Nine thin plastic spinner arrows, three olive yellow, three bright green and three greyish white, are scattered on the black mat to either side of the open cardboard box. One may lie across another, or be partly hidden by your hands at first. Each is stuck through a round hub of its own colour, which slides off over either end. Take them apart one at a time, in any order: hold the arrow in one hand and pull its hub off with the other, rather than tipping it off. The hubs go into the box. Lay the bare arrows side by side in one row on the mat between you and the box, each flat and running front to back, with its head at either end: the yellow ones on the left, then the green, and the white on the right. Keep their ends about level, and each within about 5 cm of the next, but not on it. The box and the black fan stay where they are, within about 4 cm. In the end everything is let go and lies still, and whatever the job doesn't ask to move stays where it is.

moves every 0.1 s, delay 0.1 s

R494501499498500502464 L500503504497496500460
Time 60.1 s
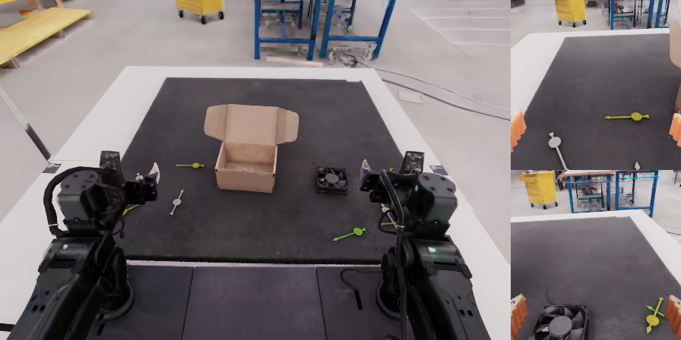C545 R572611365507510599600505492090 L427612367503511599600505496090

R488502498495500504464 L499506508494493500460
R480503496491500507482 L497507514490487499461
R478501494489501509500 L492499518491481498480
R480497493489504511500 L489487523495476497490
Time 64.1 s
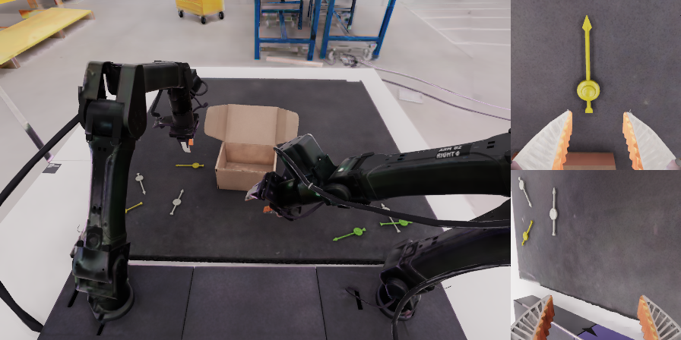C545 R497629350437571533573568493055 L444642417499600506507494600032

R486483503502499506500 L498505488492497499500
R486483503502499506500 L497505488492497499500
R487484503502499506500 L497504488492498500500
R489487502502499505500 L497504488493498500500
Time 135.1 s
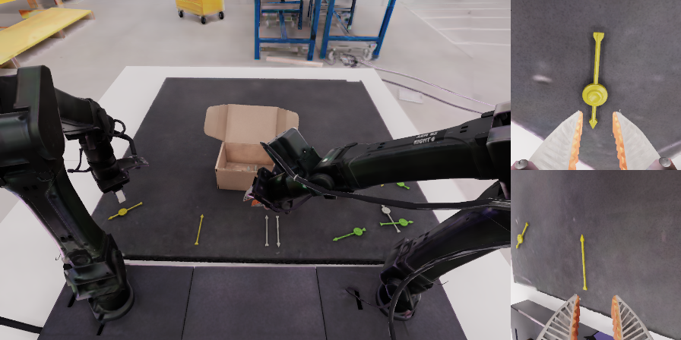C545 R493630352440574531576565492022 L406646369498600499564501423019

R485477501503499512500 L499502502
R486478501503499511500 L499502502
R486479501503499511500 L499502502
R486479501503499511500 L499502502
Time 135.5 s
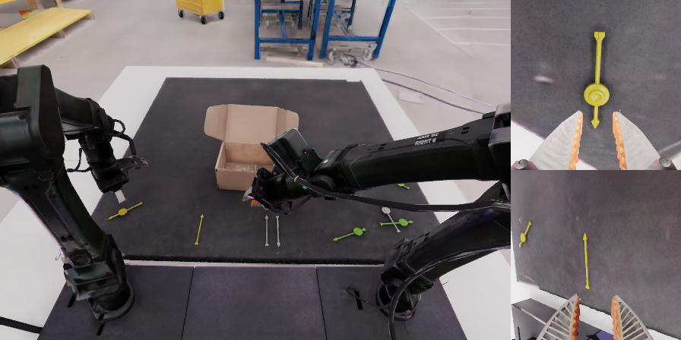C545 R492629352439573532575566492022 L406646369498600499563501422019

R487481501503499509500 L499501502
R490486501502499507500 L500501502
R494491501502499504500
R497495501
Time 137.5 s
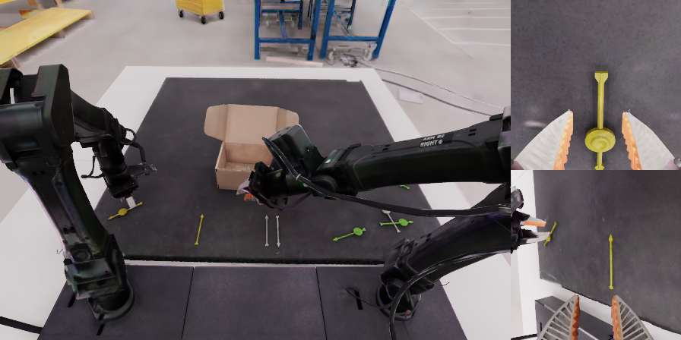C545 R489624352433566533569573495022 L409655372500600497560498420031

L505515501
L504512500
L504509500
L504507500
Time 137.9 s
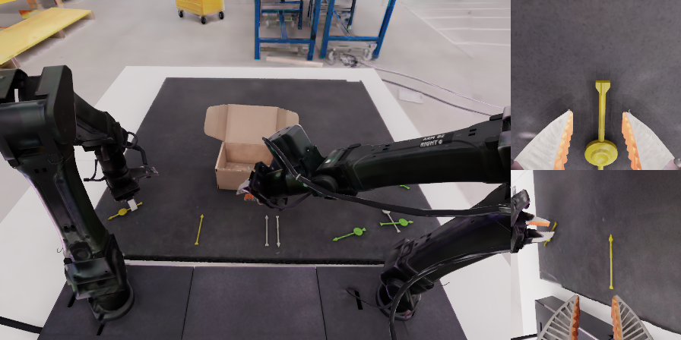C545 R489624352432566533569573495022 L409658373500600497560498420031

L505506499
L505506498
L504505499
L501502501
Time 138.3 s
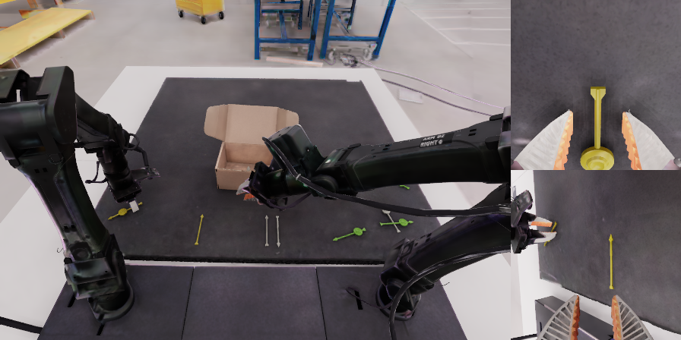C545 R489624352432566533569573495022 L410659372500600498560498420031

hold
hold
hold
hold
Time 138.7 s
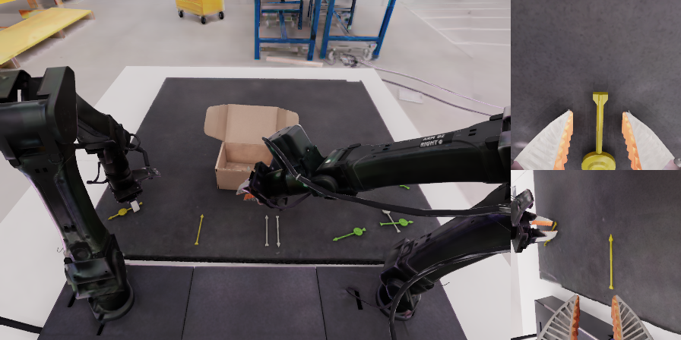C545 R489624352433566533569573495022 L410659373500600499561499421031

hold
R500500500500500500532 L500502499499500501469
R500500500500500500532 L500504499499501501469
R500500500500500500516 L500504498499500500489
L500504498
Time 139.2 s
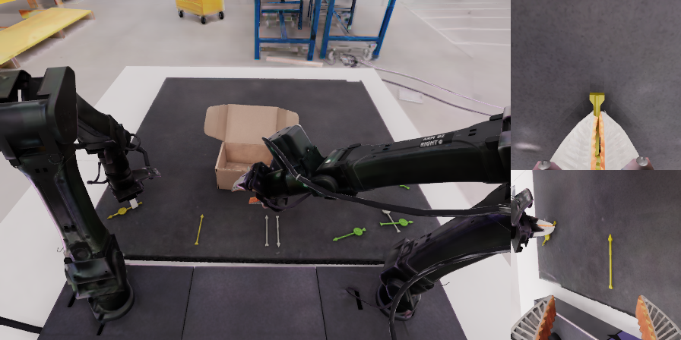C545 R489624352433566533569572495053 L411660373500600499561500421002

L500504498
L500504498
L500503498
L500502498
R499501500 L500490498
R498501501 L500479498
R497503501 L509467497497497498498
R496504502 L518456498495494497498
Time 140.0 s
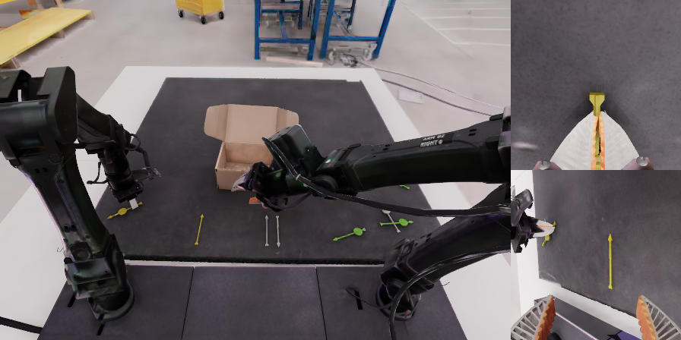C545 R489624352433566533569572495053 L411659372500600498561498421002

R494505503 L530458499494489494498
R493506503 L539467494491485491498
R492507504 L543476487488481489498
R490505504 L545479486487480488498
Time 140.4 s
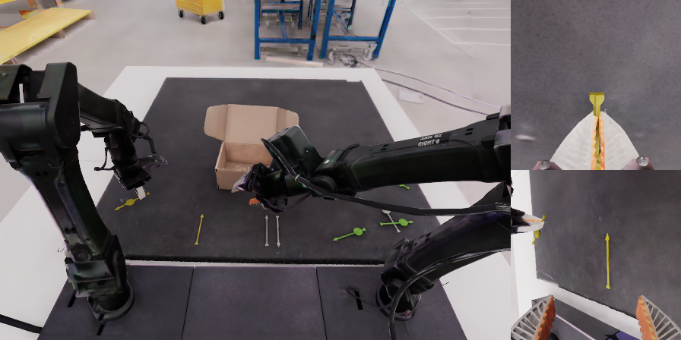C545 R489625352433567532570571494053 L419651374504600494567493426002

R489503505 L546480489487479487498
R488501505 L546481490487478486498
R487500506502500503500 L547482490487478485498
R486500506502500503500 L547483490487478484498
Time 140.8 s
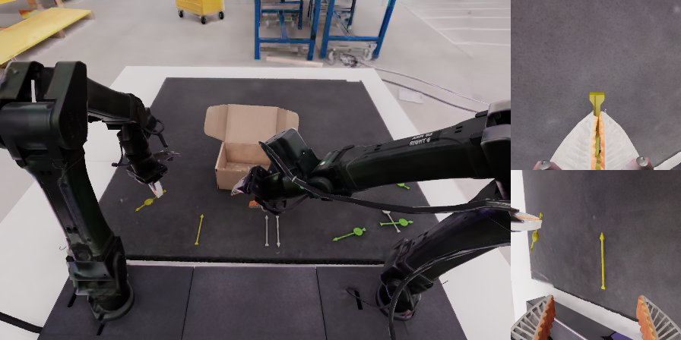C545 R488628352434569531571570494053 L433647372517598487577479440002

R486500507502500503500 L548483491488478484498
R487499507502501503500 L549482493488478484498
R487499507502501504500 L549482494489479483498
R487499507502501504500 L549481495491479483498
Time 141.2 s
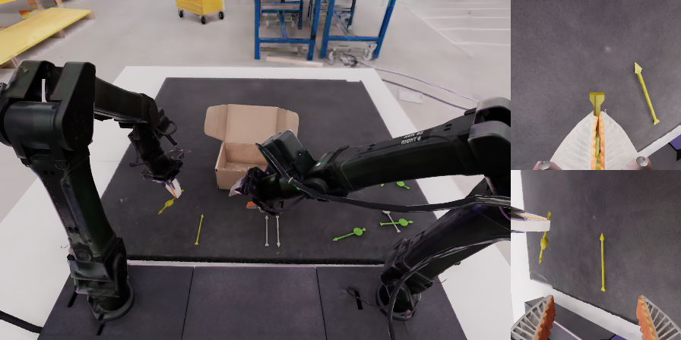C545 R487629353434569531571570494053 L447644370533593483583463458002

R487500507502501503500 L549481496493479482498
R487501507501501503500 L550481498495478482498
R487500507501501503500 L547479501498479482498
R488499507502501503500 L543477506500481483498
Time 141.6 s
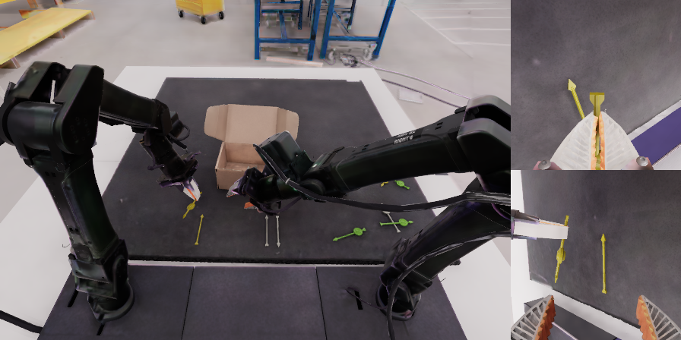C545 R486630353434569531571570494053 L460643367547586481584449479002

R488499507502501503500 L536478508502484485498
R489498506502501503500 L526481509502489488498
R490499506501501503500 L522482509503491489498
R490499506501501503500 L520483508504492490498
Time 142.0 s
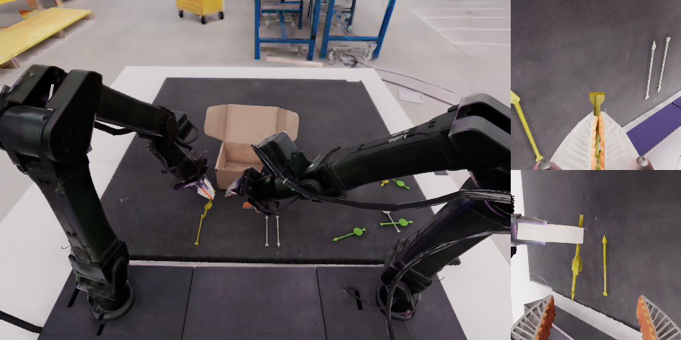C545 R485630354434568531571571495053 L469641367558581487580441492002

R490499506501502503500 L519483506504493490498
R491499505501502503500 L518482506504494491498
R491499505502501503500 L516482508505495491498
R491499506502501503500 L516483508505495491498
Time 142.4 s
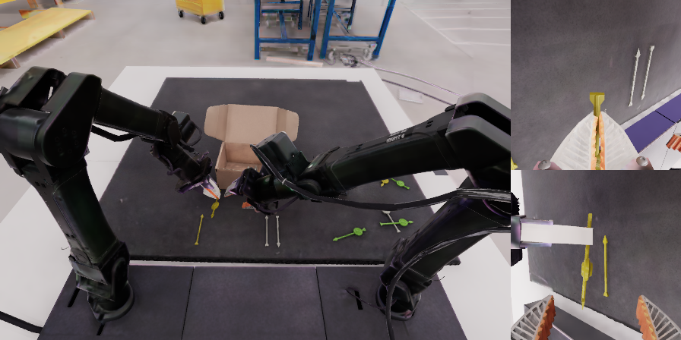C545 R484630354434568531570571495053 L473641366562578490578438499002

R491500506501502503500 L515483507505496492498
R493500505 L515483507505496492498
R494498504 L512483507506498493498
R494497504 L509483506506499494498
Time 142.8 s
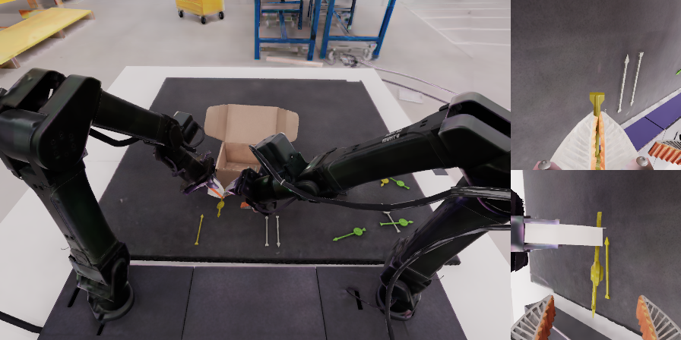C545 R483631355433568531570571495053 L476640366564576493576436502002

R495498504 L507484507505500494498
R496499503 L506484506505500494498
R498499502 L506485506505500495498
L505485506506501495498
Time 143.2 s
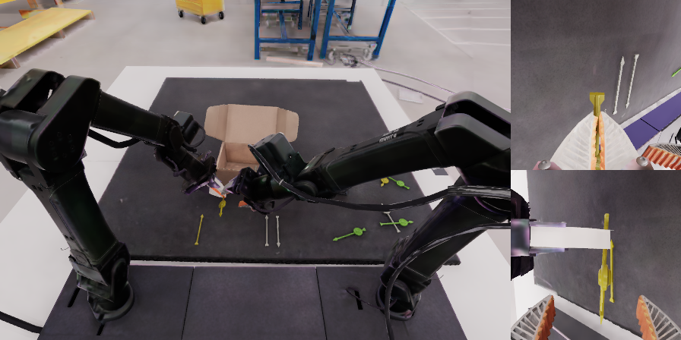C545 R482631355433566532569572495053 L477640367566575494575434503002

L504487505505501496498
L503491503503501497498
L502496502
L501498502
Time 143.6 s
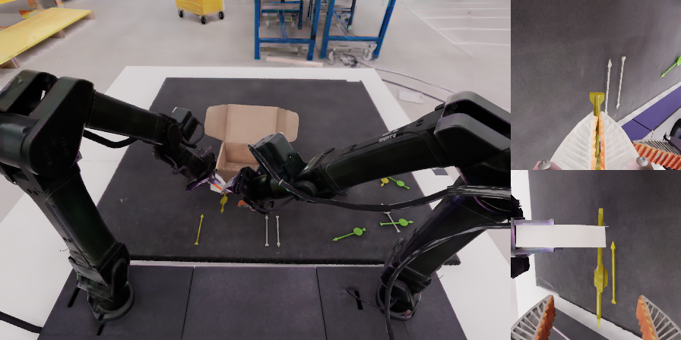C545 R482630356432566533568573495053 L478637367568573496573432501002

L500499502
L500499502
L500499502
L500499502
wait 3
L500499502
L500499502
R497504500
R494506501
R490509502
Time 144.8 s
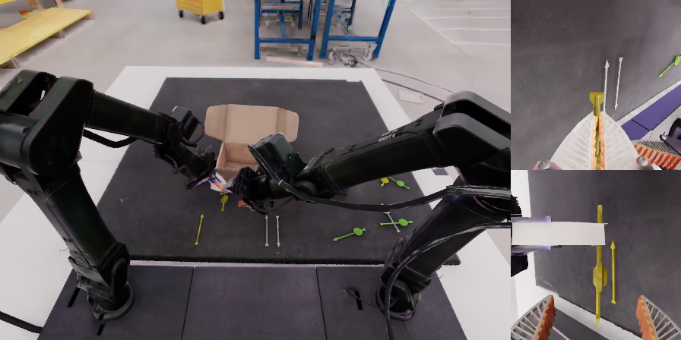C545 R481631355433566532569572495053 L478636368569573496573431500002

R489508504
R490506505
R493502505
R494501505
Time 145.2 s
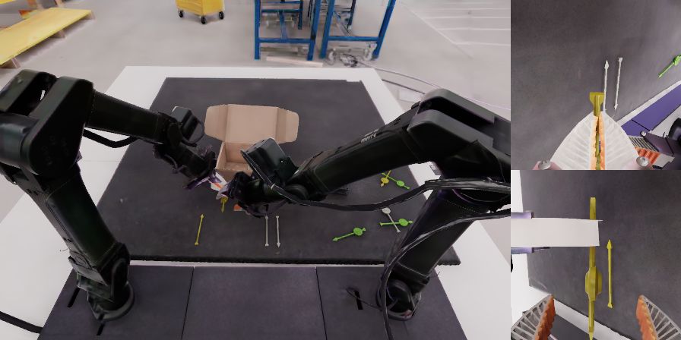C545 R479635356433568531570571495053 L478636368569573496573431500002

R494502506
R494504506
R495505506
R496504506
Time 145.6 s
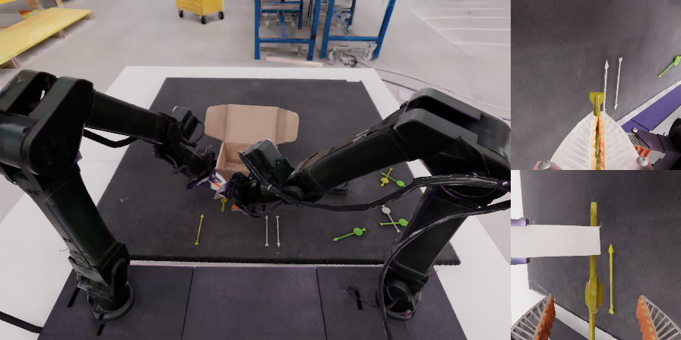C545 R477636357433567532569572495053 L478636368569573496573431500002

R497501505
R498500504
R499499503
R499499503
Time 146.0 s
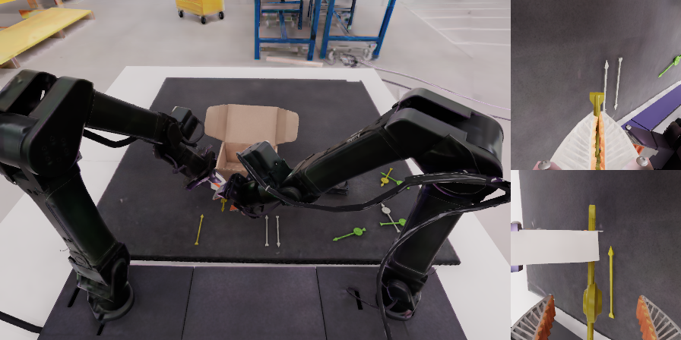C545 R476637357433567532569572495053 L478636368569573496573431500002

R500500503
R500500502
R501500502
hold
